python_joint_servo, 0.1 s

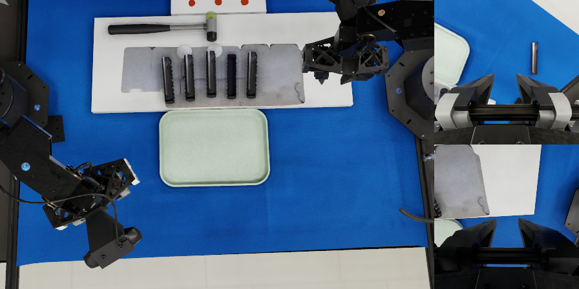R joints -8 -16 47 3 59 85, 22 -236 95, -4 0 -100, -8 -100 1, 36. L joints -40 -2 24 1 67 21, -207 214 137, 1 -2 -100, -50 87 -2, 36. Camera -268 10 925, 19 -1 -98, -4 -100 0
right.servo_j([-0.135, -0.272, 0.813, 0.053, 1.036, 1.482])
right.gripper.move(0.036)
left.servo_j([-0.693, -0.041, 0.422, 0.012, 1.178, 0.363])
left.gripper.move(0.036)

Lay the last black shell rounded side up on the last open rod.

left.servo_j([-0.768, -0.049, 0.510, -0.001, 1.112, 0.247])
